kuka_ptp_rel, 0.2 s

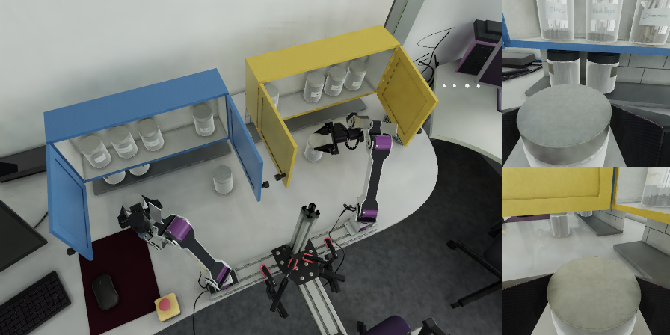R joints -25 125 78 -52 -70 -100, 398 -295 103, 34 88 -33, 93 -36 0, 77. L joints 38 114 39 58 28 9, 409 516 99, 95 16 -25, 16 -99 0, 75. Camera -294 315 1273, 49 -21 -85, -38 -92 1

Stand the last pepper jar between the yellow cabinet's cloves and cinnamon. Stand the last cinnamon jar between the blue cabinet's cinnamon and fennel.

R: PTP_REL {A1 -0.05, A2 -0.06, A3 -0.28, A4 0.34, A5 -0.34, A6 -0.01}
R: GRIP(36.3)
L: PTP_REL {A1 0.01, A2 -0.34, A3 0.06, A4 -0.71, A5 -0.04, A6 0.17}
L: GRIP(34.5)
